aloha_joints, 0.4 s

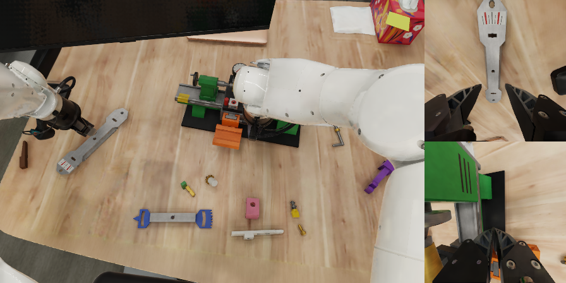R joints 17 -83 -55 -74 -103 -37 -21, 535 -77 94, 29 -7 -95, -95 12 -30, 0. L joints 152 58 -82 -76 63 -8 29, 467 396 78, 23 -13 -96, 49 87 0, 48. Camera 81 -15 802, 47 6 -88, 13 -99 0
[2.656, 1.010, -1.436, -1.326, 1.098, -0.146, 0.511, 0.60, 0.303, -1.453, -0.958, -1.289, -1.797, -0.653, -0.369, 0.00]

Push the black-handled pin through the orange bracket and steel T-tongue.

[2.656, 1.010, -1.436, -1.326, 1.098, -0.146, 0.511, 0.60, 0.300, -1.470, -0.957, -1.274, -1.787, -0.659, -0.371, 0.00]
